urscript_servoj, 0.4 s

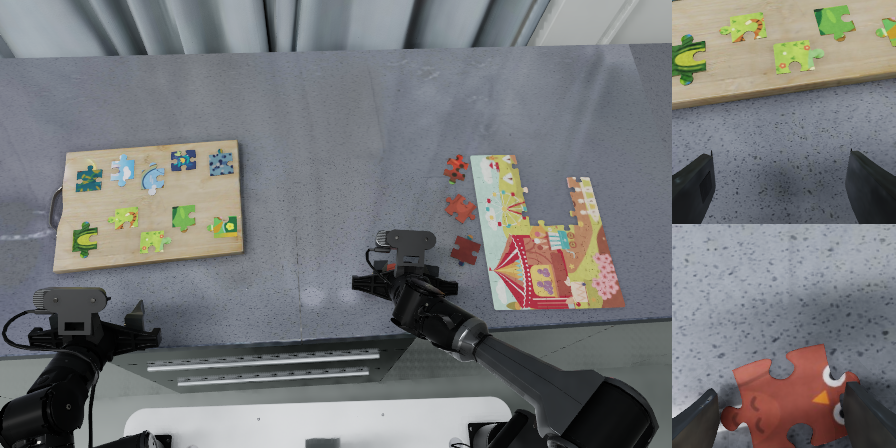R joints 43 85 -47 -34 40 74, 280 -142 13, 50 -4 -86, -8 -100 0, 57. L joints 15 37 -34 -15 48 19, 207 306 105, 72 0 -69, -3 -100 -3, 69. Camera -1 4 859, 41 -4 -91, -3 -100 3
servoj([0.7503, 1.4850, -0.8248, -0.5963, 0.7020, 1.2868]) # right
rq_move(116) # right
servoj([0.2658, 0.6413, -0.5964, -0.2570, 0.8338, 0.3365]) # left
rq_move(86) # left

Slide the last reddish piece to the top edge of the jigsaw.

servoj([0.6369, 1.4250, -0.7529, -0.5094, 0.7589, 1.2529]) # right
rq_move(126) # right
servoj([0.2673, 0.7095, -0.5977, -0.2562, 0.8335, 0.3328]) # left
rq_move(83) # left
